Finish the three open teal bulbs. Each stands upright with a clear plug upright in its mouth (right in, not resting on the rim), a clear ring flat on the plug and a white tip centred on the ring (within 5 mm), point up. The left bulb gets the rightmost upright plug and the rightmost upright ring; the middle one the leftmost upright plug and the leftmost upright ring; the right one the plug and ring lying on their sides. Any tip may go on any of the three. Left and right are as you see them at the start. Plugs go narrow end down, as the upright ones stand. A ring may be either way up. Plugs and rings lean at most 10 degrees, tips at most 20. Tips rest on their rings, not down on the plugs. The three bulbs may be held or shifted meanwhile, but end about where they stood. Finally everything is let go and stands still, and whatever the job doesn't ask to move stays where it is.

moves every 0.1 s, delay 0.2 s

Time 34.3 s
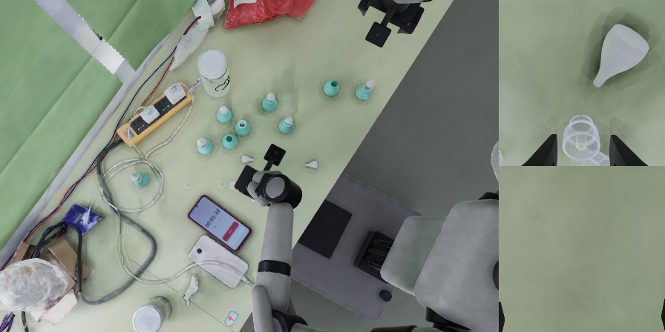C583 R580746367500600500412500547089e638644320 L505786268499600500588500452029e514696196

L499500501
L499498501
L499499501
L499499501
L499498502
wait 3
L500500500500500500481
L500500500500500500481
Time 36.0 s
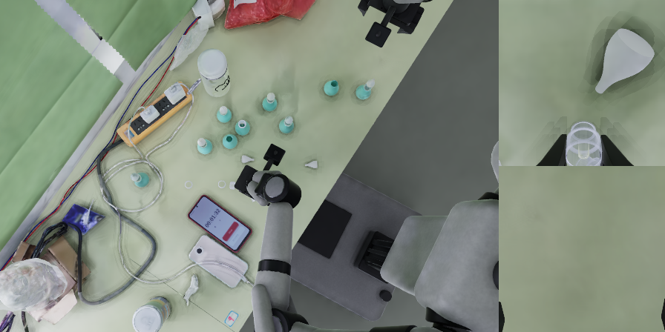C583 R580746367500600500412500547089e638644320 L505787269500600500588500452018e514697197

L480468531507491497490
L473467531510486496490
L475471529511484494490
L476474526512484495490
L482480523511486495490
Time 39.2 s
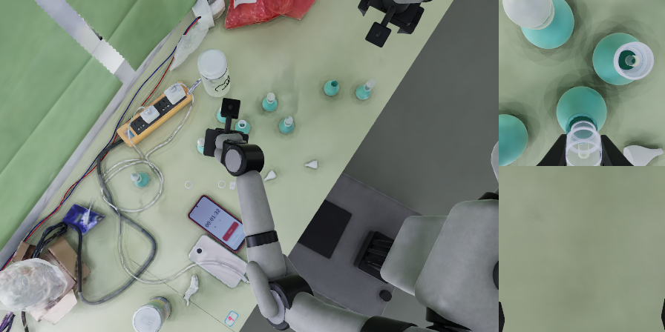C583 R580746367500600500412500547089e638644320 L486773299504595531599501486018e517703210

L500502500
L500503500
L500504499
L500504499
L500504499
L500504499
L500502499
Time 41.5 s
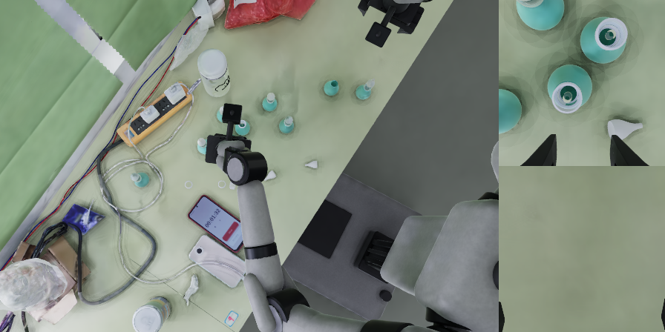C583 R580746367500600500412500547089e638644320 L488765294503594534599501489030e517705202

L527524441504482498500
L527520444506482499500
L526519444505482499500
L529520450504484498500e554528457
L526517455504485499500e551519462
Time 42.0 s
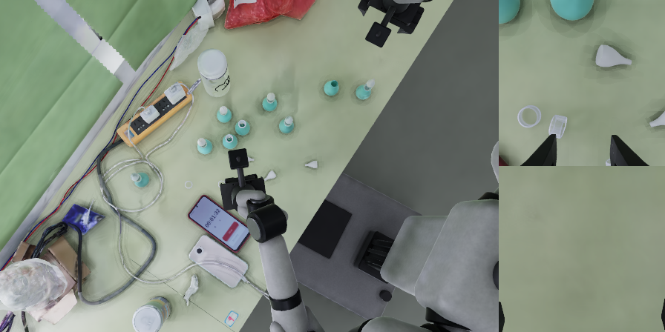C583 R580746367500600500412500547089e638644320 L495769270489589544598502520030e532723178

L519516470503490501500
L513516483503493501500
L509518497502496500500
L501514505
L499509508e494499504
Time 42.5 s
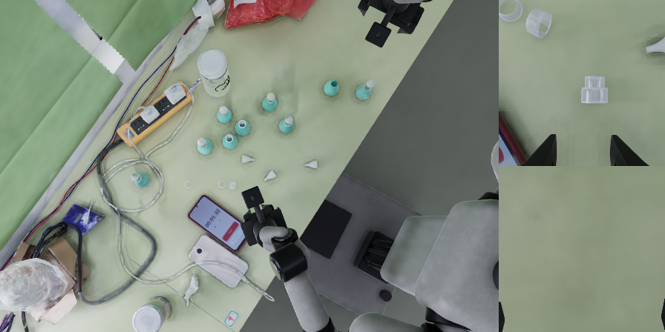C583 R580746367500600500412500547089e638644320 L505778254481587546592500539030e552732164

L497503505e491496501
L497499502
hold
hold
hold
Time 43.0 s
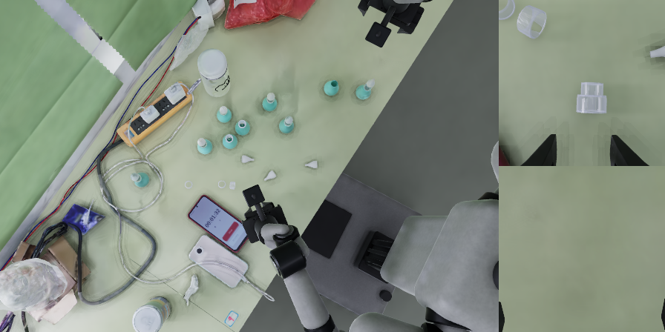C583 R580746367500600500412500547089e638644320 L505781256480586546591500540030e553732165

hold
L499506504
L498510507
L498510507
L497503506
L497502505e493498503
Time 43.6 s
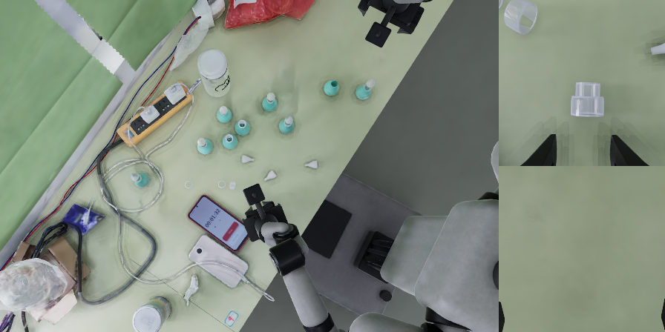C583 R580746367500600500412500547089e638644320 L505785257481587546592499540030e552732166

L497503505e492497502
L497503505
L497504503
L499504503
L499503504
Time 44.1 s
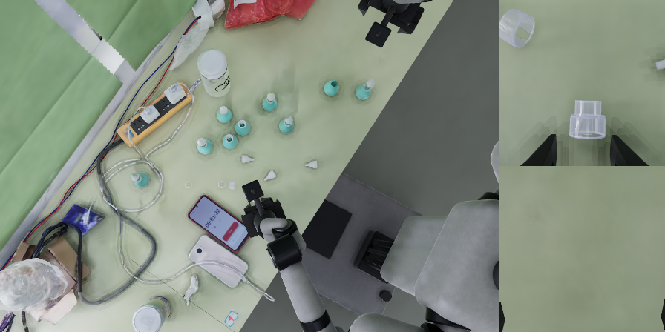C583 R580746367500600500412500547089e638644320 L504787259480587546592500540030e550732167

L498502505
L498501504
L498499502
L498498501
L498498501
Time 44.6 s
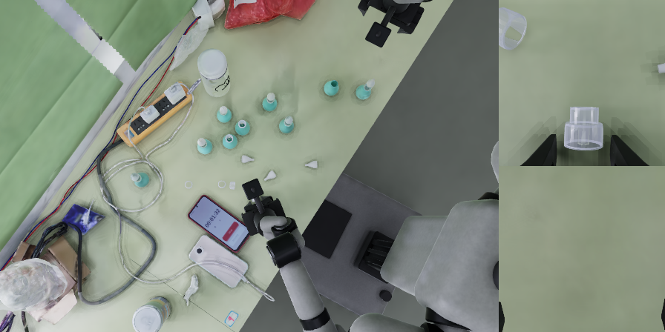C583 R580746367500600500412500547089e638644320 L504789260481587546592499540030e550732168

L498498501
L498498501
L499499501
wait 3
L500500500500500500480
L500500500500500500480
L500500500500500500489
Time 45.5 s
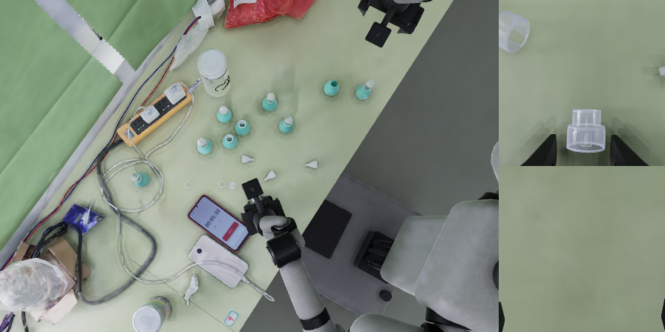C583 R580746367500600500412500547089e638644320 L504789260480587546592500540026e550732168

L500500500500500500492
L500500500500500500492
L500500500500500500492
L500490500
L500481501
L505477507496510499490
L509479513493519498490
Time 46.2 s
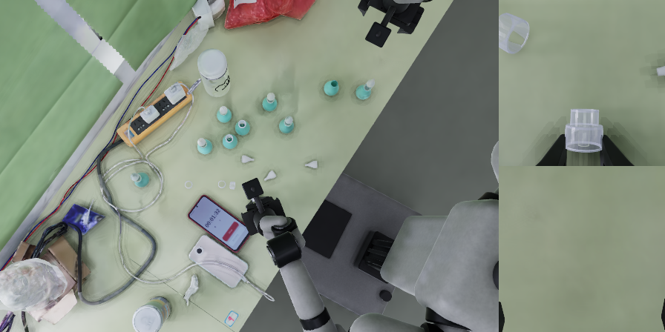C583 R580746367500600500412500547089e638644320 L504787261480587546592500540019e548731169

L513483520490528498490
L511490518487532499490
L510491519486533502490
L504487522488533505490
L509486529490534505490
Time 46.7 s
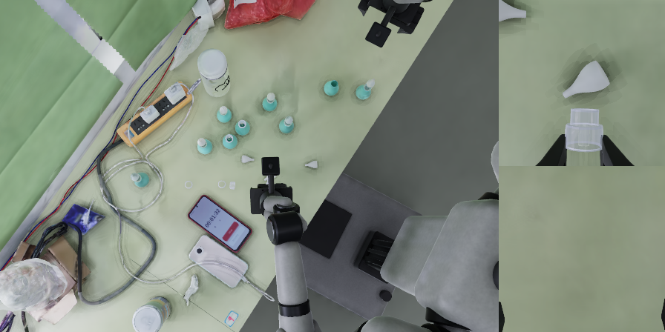C583 R580746367500600500412500547089e638644320 L514780269503593536600498498019e529717176

L509487529490534505490
L510487529490533507490
L512487529491534508490
L515488529492534509490
L514489528492534510490
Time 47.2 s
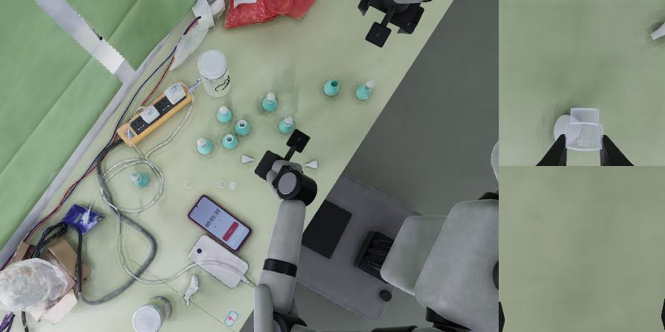C583 R580746367500600500412500547089e638644320 L521776281510599512581499442019e514694198

L515489528494534511490
L515490529495534511490
L516491528496534512490
L515491527497534513490
L517491527498534513490
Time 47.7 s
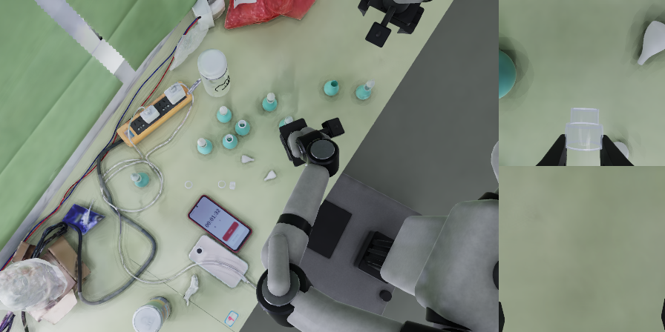C583 R580746367500600500412500547089e638644320 L529772294495600499533501406019e516680219

L515492527499533513490
L516492527501533512490
L516492526503534512490
L515492527505534512490
L515492527506533512490
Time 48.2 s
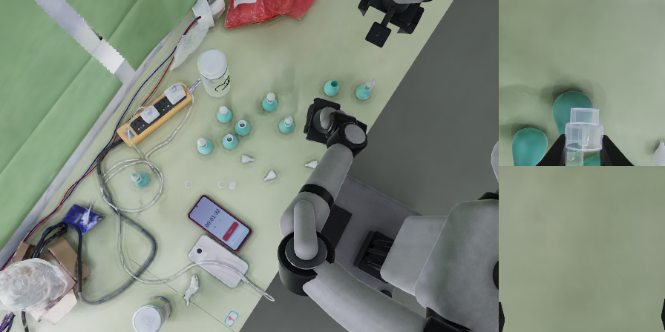C583 R580746367500600500412500547089e638644320 L538768308475596508472501404019e523672232

L515492528507533510490
L516492528508533509490
L515492528509533509490
L516493527510533508490
L517493527511533506490
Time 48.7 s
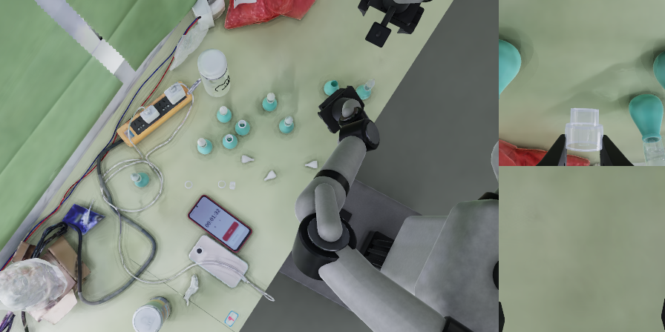C583 R580746367500600500412500547089e638644320 L547764322471588537422501437019e528666239

L517494526511533504490
L514497523509528503490
L511500521508523502490
L508507516505514501490
L505514511502506500490
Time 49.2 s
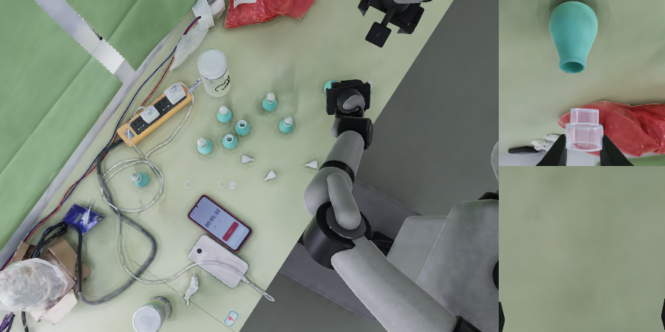C583 R580746367500600500412500547089e638644320 L555761335492576564401500488019e533664243

L505513506
L503509504
L501506502e496513497
L499506501e494513496
L499504501
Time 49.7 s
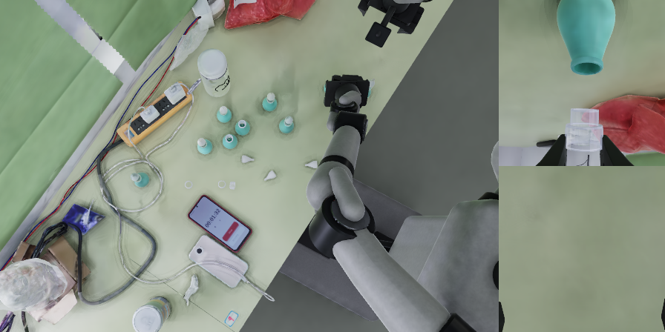C583 R580746367500600500412500547089e638644320 L557765339498574567400499498019e536669245

L497505499
L495502500
L496502500
L497502499
L496502499
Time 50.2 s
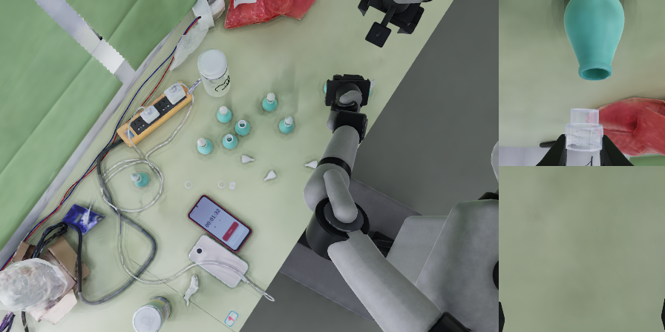C583 R580746367500600500412500547089e638644320 L558766340499574567400500498019e535672245

L497501500
L498501500
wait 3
L499503499
L498506499
L498505500
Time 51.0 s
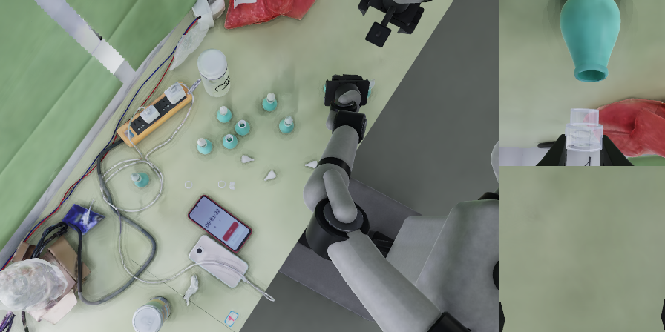C583 R580746367500600500412500547089e638644320 L557767340498574567400500498019e535673245

L500504501
L501504502
L502504502e498510498
L504503503e498510498
L504503503
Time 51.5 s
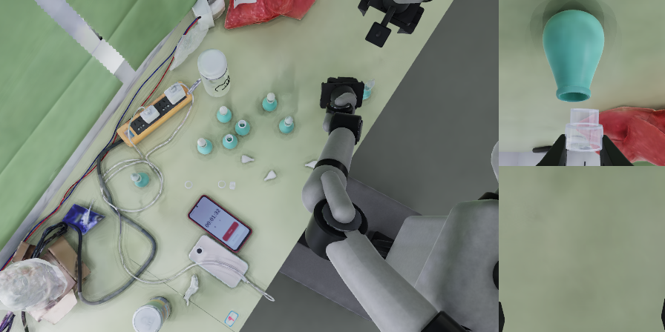C583 R580746367500600500412500547089e638644320 L555770339497575567400498497019e535675245

L500505502
L500503502
L503501501
L504500500
L503500500
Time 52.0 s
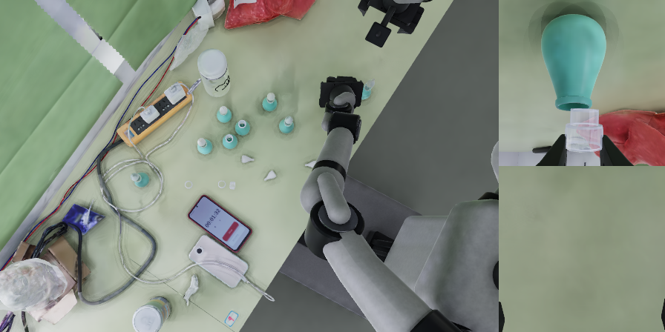C583 R580746367500600500412500547089e638644320 L555772340497574567400499496019e534678244

L504500500
L503500500
L503500500
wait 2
L502500500
L504499501499501499490
L504499501
L503499501
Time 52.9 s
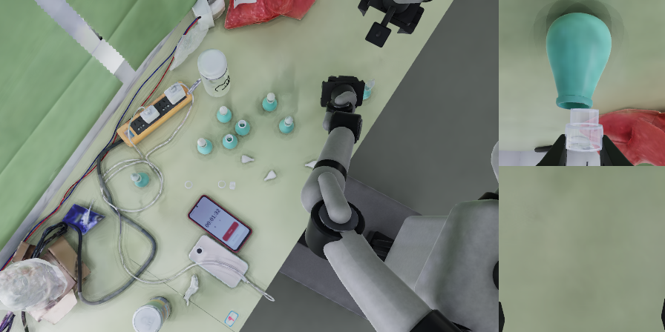C583 R580746367500600500412500547089e638644320 L556771341498574567400499497019e535678244

hold
L501500500e497504497
Le496505497
hold
L496500499
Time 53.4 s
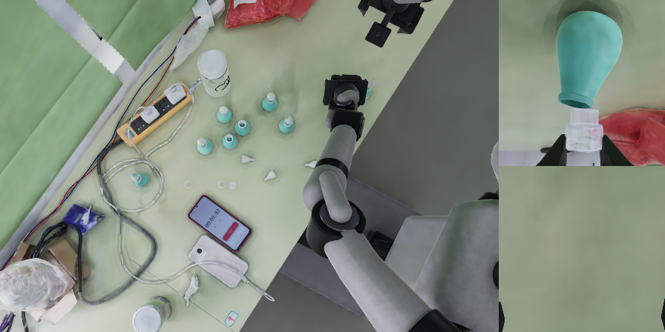C583 R580746367500600500412500547089e638644320 L558771341500575567400500499019e535678245

L497500499
L498500500
L498500500
hold
hold
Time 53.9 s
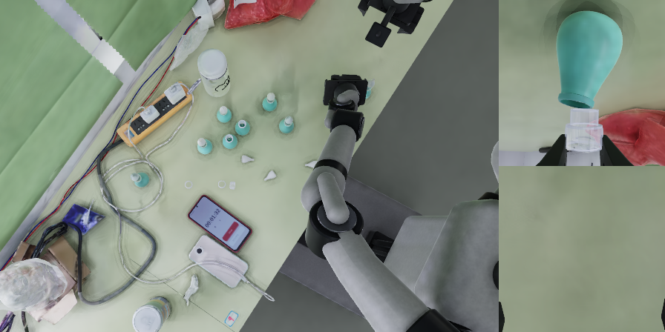C583 R580746367500600500412500547089e638644320 L558771341499575567400500498019e535679244

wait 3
L500498500
L500497499
L499496499
L498495500
L497494502
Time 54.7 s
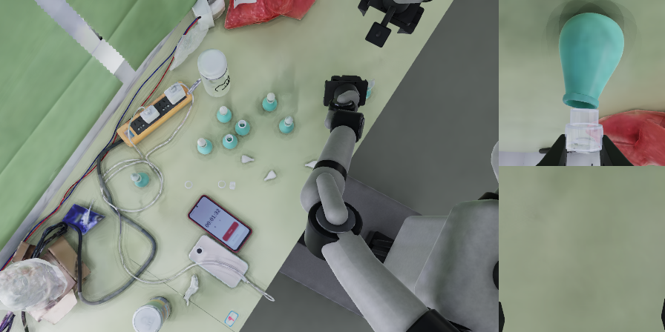C583 R580746367500600500412500547089e638644320 L558771341499575566400501498019e534679244

L499495502
L500496501
L500497501
L500498502
L499497502
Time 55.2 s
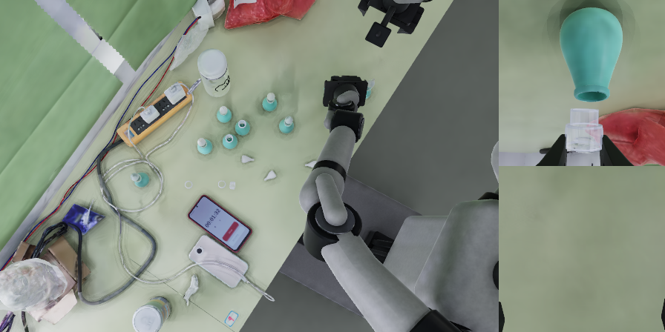C583 R580746367500600500412500547089e638644320 L557770340499575566400500499019e534678244

L499497502
L499498502
hold
hold
Le493512493
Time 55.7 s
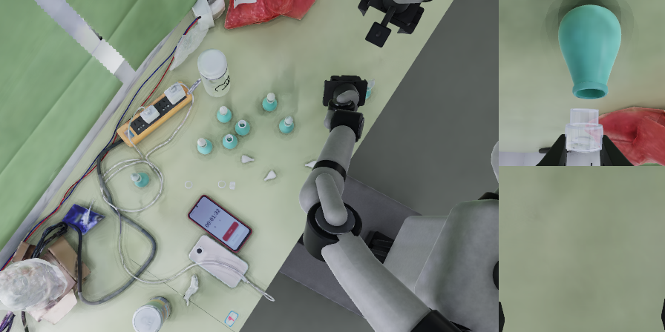C583 R580746367500600500412500547089e638644320 L557770340499575566400500498019e533678243

Le488524486
L501504497e489524486
L500506495
L498500500
L497496503
L498497502
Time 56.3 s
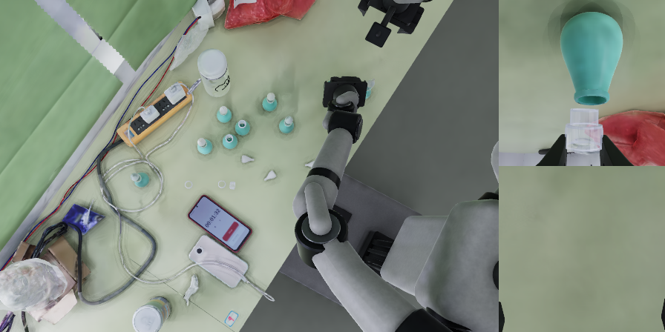C583 R580746367500600500412500547089e638644320 L557770340500575566400501498019e531684240

hold
L499502499
hold
hold
hold
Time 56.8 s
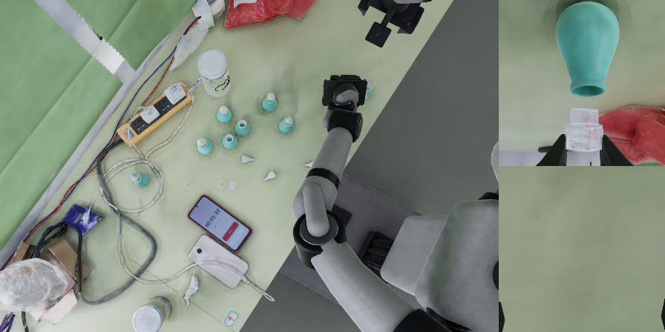C583 R580746367500600500412500547089e638644320 L557769341499575566400500498019e530685240

hold
L500502500501500500490
L500504499502499500490
L499504499
L500503499502499500490
L501502501
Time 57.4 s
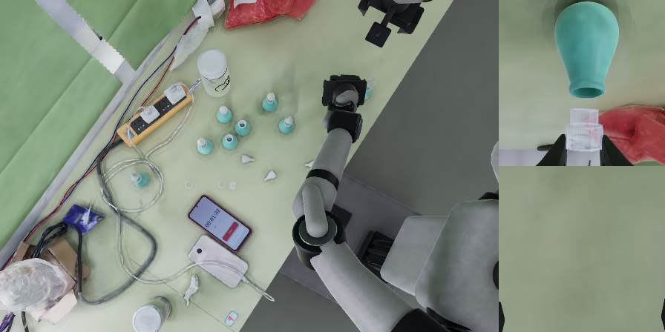C583 R580746367500600500412500547089e638644320 L556770341498574567400500497019e530685239

L501502500
hold
hold
hold
hold
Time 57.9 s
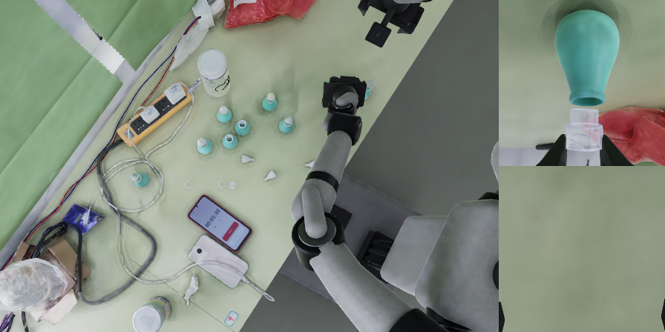C583 R580746367500600500412500547089e638644320 L557771340498574568400500497019e530686239

hold
hold
L499500500502500500490
L497501500
L496504499501499499490
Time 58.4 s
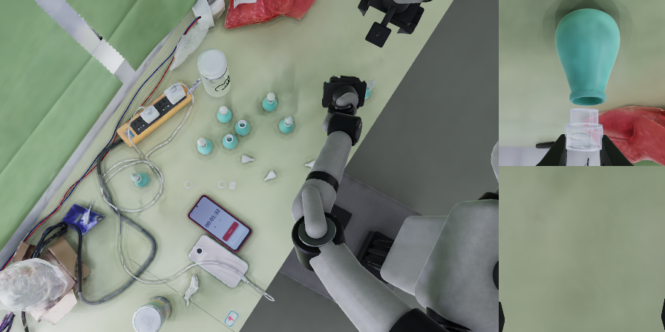C583 R580746367500600500412500547089e638644320 L557771341498573569400500497019e530687239

L500504500
L500504501501499500490
L499504501502499500490
L500504501
L499505501501499500490
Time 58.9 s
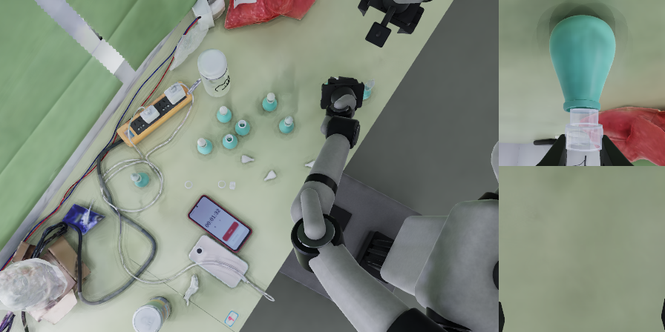C583 R580746367500600500412500547089e638644320 L556772340498571570400501496019e530688238

L499503501
hold
hold
hold
hold
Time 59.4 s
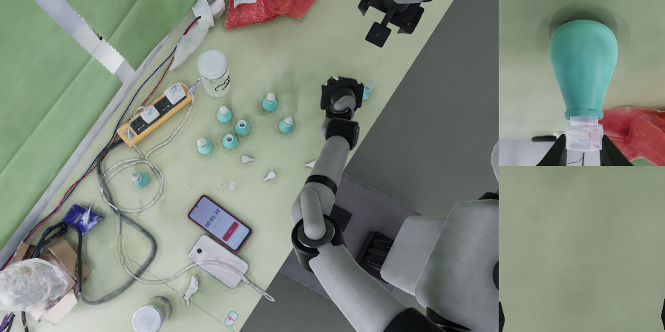C583 R580746367500600500412500547089e638644320 L556773341497570571400501495019e530689238

L499501500500499500514
L499501500500499500513
L499501500500500500511
hold
hold
L501498501
